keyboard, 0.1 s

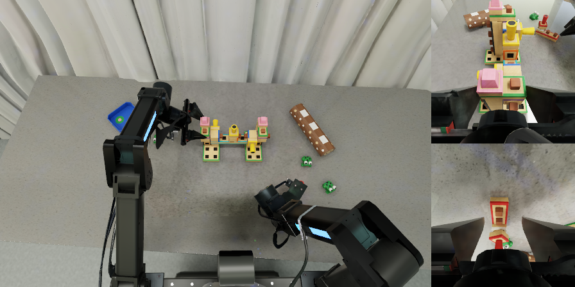R 212 878 192, 28 88 39, -81 0 59, 53. L -56 785 433, 76 65 -2, -2 0 -100, 63. Camera 936, -2 90 43, 100 2 0

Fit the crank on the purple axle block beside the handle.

R> d1 f3 L> x40
